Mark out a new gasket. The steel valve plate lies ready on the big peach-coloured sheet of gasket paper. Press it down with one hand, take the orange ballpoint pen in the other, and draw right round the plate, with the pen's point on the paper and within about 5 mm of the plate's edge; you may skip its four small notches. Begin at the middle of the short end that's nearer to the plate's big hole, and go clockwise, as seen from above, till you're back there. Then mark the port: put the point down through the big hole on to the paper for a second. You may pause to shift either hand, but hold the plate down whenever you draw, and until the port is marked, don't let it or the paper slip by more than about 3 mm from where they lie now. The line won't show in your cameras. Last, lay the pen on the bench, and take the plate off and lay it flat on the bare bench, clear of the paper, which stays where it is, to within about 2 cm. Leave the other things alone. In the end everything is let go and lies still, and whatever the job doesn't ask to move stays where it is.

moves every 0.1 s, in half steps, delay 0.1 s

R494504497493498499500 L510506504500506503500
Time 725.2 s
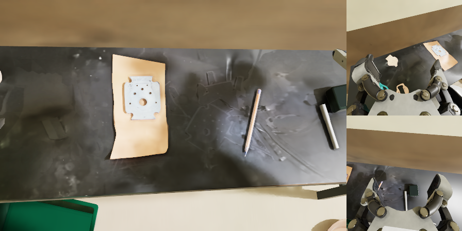C571 R612662339484556581598500519121e661674240 L442659302530529591595502468121e470680197

R489510492487498496500 L518510510501510504500
R476518484473494490484e542436557 L544522524501524507491e475486491
R466526477460490486484e585364579 L564530533503534511491e462480496
R469528475452488477474 L588552543500548517484
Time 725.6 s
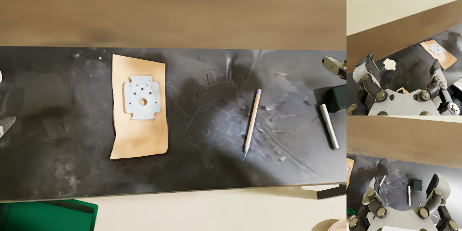C571 R608665336482566573598502522116e664671245 L447660305537529588591505460118e468679197

R473530473448488473483 L602558551501556521489
R465532470442486473474e497312605 L623578552499568527484e327344514
R459534467436486470482e462320606 L639592554497576528489e347350579
R456536465431488467473e426330607 L643596555497580531483e378368636
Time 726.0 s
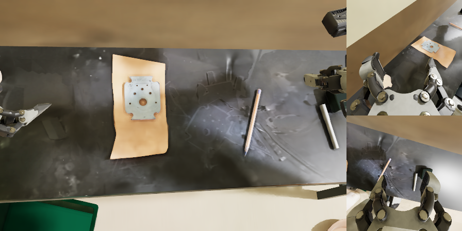C571 R597675327486591539594501534080e671637265 L466668316562532572570519431097e446662196

R451536465429488469482e395346605 L634592552499578533488e425404671
R448540473449514477474e398410579 L620582555500574531484e466424689
R445548479470542484483 L620576561503574531489e498432708
R443558466482554496474 L614576564504572533484e524432714
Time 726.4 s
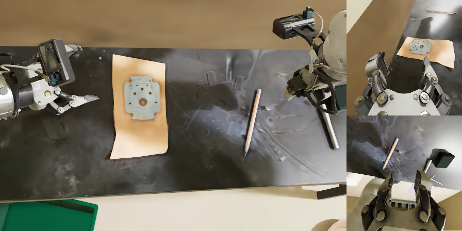C571 R587684320500600498596501528048e656614282 L489682325581541542533527410078e434647221

R449560466490560499482 L613580565506574534489e556444718
R469550480499568493489e407342500 L600580561507570535493e576452704
R476554484500580489500e398362497 L585574557506562534500e590458681
R492550492501576487500e412394497 L554548542504540524500e576466625
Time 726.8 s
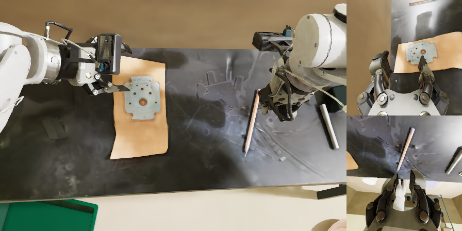C571 R576691313495599489599506510026e647606286 L505694332585549517501531405065e439643246

R503544497503568483500e428422496 L527522527503518511500
R516530504504550484500e448446496 L504512510500506506500
R520518506504528487500e469468497 L504504504
R513504504503506494500
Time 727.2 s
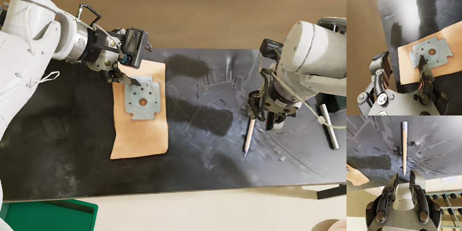C571 R573697311495599489597503477026e636594285 L513701337581559501479531407065e449639263

hold
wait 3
R497512500 L500502500
R496524499 L499504499
R493546493499498499500e465506510 L497508497
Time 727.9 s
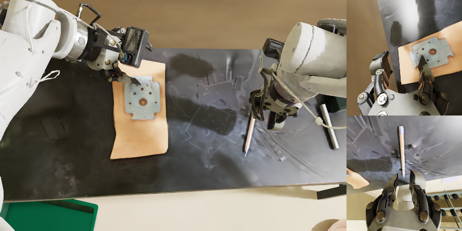C571 R574698312497600491597501474026e635593285 L513701337581559501479531407065e450639263

R492562492e455510514 L497510497
R499552496 L497514494e499486504
R501538496 L499512496e499484507
R500522497e470492501 L493512496
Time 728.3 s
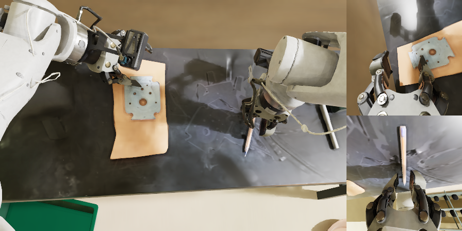C571 R573707311497600491597500475026e629595287 L513702337582558501479532407065e450638264

R500514497e463480497 L496506499
R504504504 L497504500
R501500504
hold
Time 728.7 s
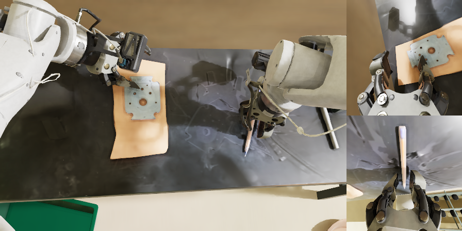C571 R573711311497600491597500475026e625594287 L512703336581559501478531408065e450637264

hold
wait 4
R500500500500498500474
R500500500500498500474
R500500500500500500486
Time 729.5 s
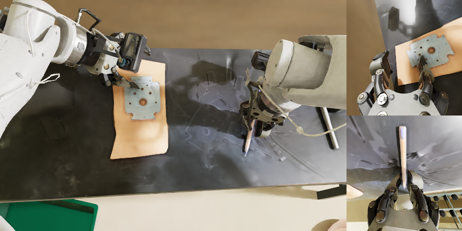C571 R573711311497600490597500475011e624594287 L512704336581559501478531407065e450637264

R500500500500500500493
R500500500500500500493
R500500500500500500493
R497492500506494503493
R493482501510490504493
R486458500521478510493
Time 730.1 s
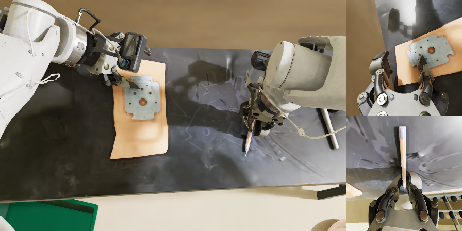C571 R573710311497600492597501477008e624593287 L512704336581559501478531407065e450637264

R477440503533468516493e520436466
R469426500540458520493e533432456
R470420501544454518493
R463430497544454521493
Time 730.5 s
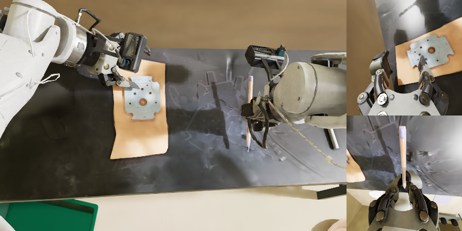C571 R567698312485598515599515506008e629582281 L512704336581559501478531407065e450637264

R459442499544454521493
R453466496542454523493
R452482497544454521493e524516504
R452496494542454520493e516530518
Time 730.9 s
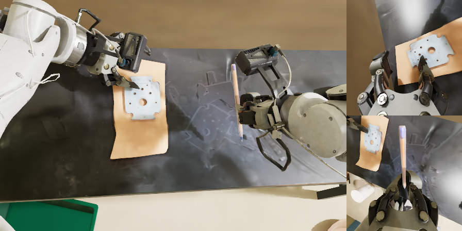C571 R557687314461584538587521545008e635577276 L512704336581559501478531407065e450637264

R446504491538454521493
R448508493540454520493
R448510493541454518493
R448512493541454518493
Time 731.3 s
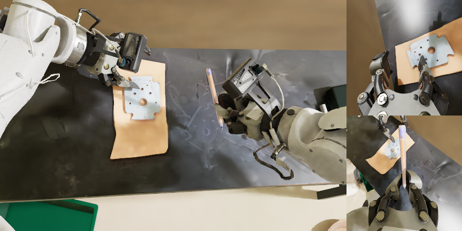C571 R545685314434562543562512577008e635583280 L512704336581559501478531407065e450637264

R448512496541454518493e479558535
R448514496541454518493e479564535
R448512499542456520493
R448512499542454520493
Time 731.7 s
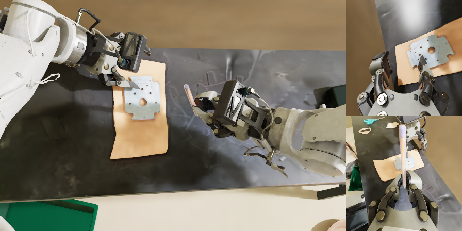C571 R534685313413537533532490594008e629593286 L512704336581559501478531407065e450637264

R446510497542454520493
R439520499535462516493
R432530497530468513493
R445530493516482507493e469562511
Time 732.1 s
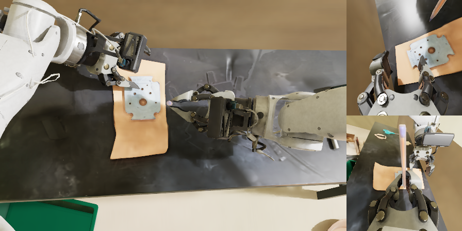C571 R522686313402518513506465593008e620605291 L512704336581559501478531407065e450637264

R460528494504494501493e486544506
R480512494
R493504499
R497502497
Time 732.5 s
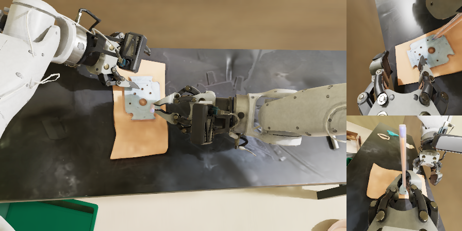C571 R516690312402516508502460592008e616612292 L512704336581559501478531407065e450637264

R497502497
R499502496
R499502496
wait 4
R494500489 L500504500
R492500477 L499508501
R484500459 L499512499
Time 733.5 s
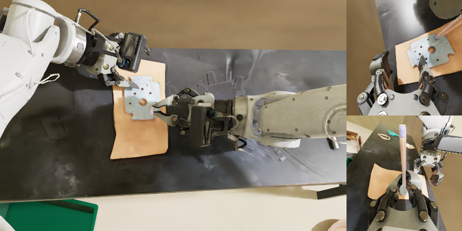C571 R515690312402516508502460592008e616612292 L512704337581559501479531407065e450637264

R482502450 L499512496
R484508465 L499510493
R492514486 L497512492e499488504
R497514500e504520501 L496512493e500484506
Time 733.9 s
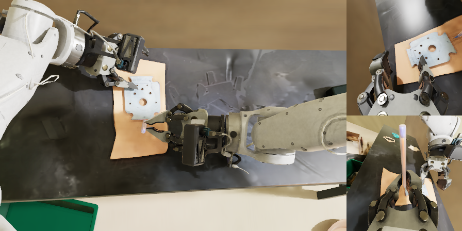C571 R512691303402515508501461592008e614613292 L511705337582558502480532408065e450637264

R499512501e507516501 L496512493
R494504506 L499512493
R489502506 L497512494
R484500501 L497512494
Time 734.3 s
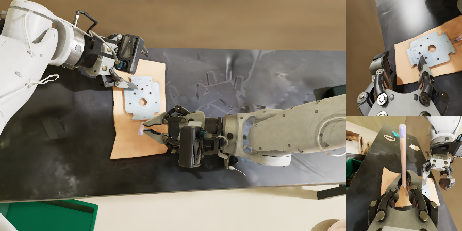C571 R511693303402516508501461592008e614616293 L511705337582557502479532408064e450636265

R482500499 L497512494
R483500500 L497510494e501488507
R483500500 L497510494e501486507
R486500500 L499512493
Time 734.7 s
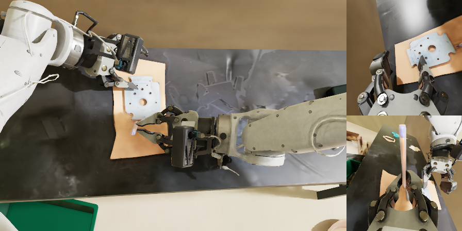C571 R508693303402516508501460592008e612616292 L511705337582557502480532408064e450635265

R486500500 L497512494
R493500501 L497510494
L497510494
L497510494
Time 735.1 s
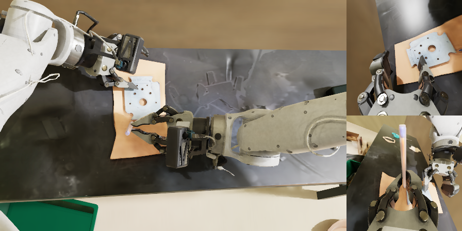C571 R506693303402516508501460592008e611617292 L511705337582558502479532408064e450634266

L497510494
L497510494
L497510494
L497510494
L497510494
L497510494
L497510494
L497510494
L497510494
L497510494
R496500501 L497510494
R492500503 L497510494
R487500504 L497510494
R487500507 L497510494
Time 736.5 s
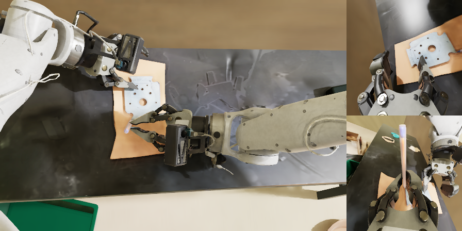C571 R505693304402516508501461592008e610617292 L511705337582558502479532408064e450634266

R489500511 L497510494
R489500511 L497510494
R489500511 L497510494e501486507
R489500508 L497510494e503484508
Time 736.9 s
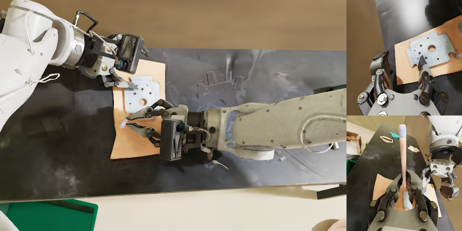C571 R503693306402516508501461592008e609618292 L511705337582557502480532408064e450634266

R492500508 L497510494
R493500507 L497510494
R493500510 L497510494
R493500510 L497510494
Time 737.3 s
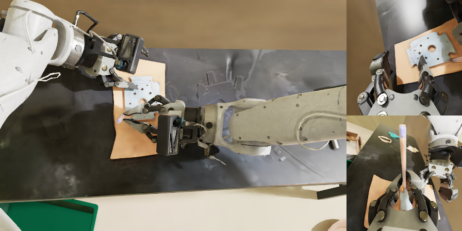C571 R501693308402516508501461592008e608618292 L511705337582558502479532408064e450632266

R496500510 L497510494
R497500508 L497510494
R497492503 L497510494
R497486497 L497510494e504486507
